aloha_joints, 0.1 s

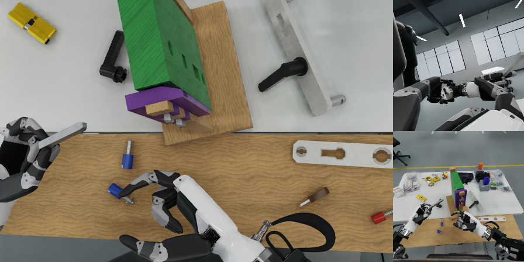R joints 16 -25 19 108 -33 -9 20, 243 39 291, -14 90 42, 92 27 -28, 47, tips -3 102 205, -4 169 213, -13 120 143, -34 125 144, -52 130 146. L joints 26 13 -79 -105 60 -12 -15, 315 167 265, 36 -86 37, 93 32 -15, 9, tips 11 120 203, 12 151 207, 20 119 144, 41 125 145, 59 131 146. Camera 317 -162 859, 6 22 -97, 12 -97 -21
[0.459, 0.225, -1.377, -1.827, 1.048, -0.204, -0.263, 0.09, 0.011, 0.120, 0.203, 0.012, 0.151, 0.207, 0.020, 0.119, 0.144, 0.041, 0.125, 0.145, 0.059, 0.131, 0.146, 0.281, -0.440, 0.331, 1.879, -0.574, -0.149, 0.349, 0.44, -0.003, 0.102, 0.205, -0.004, 0.169, 0.213, -0.013, 0.120, 0.143, -0.034, 0.125, 0.144, -0.052, 0.130, 0.146]

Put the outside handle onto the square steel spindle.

[0.394, 0.248, -1.380, -1.814, 1.099, -0.169, -0.205, 0.00, 0.011, 0.120, 0.204, 0.012, 0.152, 0.207, 0.020, 0.119, 0.144, 0.041, 0.125, 0.145, 0.059, 0.131, 0.146, 0.241, -0.498, 0.354, 1.794, -0.482, 0.010, 0.418, 0.52, -0.003, 0.103, 0.205, -0.004, 0.168, 0.213, -0.013, 0.120, 0.143, -0.034, 0.125, 0.144, -0.052, 0.130, 0.146]
